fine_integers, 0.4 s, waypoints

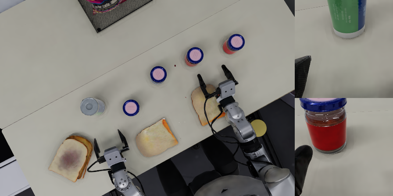R 359 -184 55, 97 -6 -25, -6 -100 0, 83. L 323 259 54, 94 -5 -34, -10 -99 -11, 83. Camera 339 91 986, 5 -2 -100, -45 -90 0
35891,-18445,5462,24504,-773,19019,8282,32325,25862,5432,-25358,2187,-17836,8340

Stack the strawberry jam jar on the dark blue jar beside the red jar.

36450,-14957,5554,24491,-130,19485,8282,32325,25862,5432,-25357,2187,-17836,8340
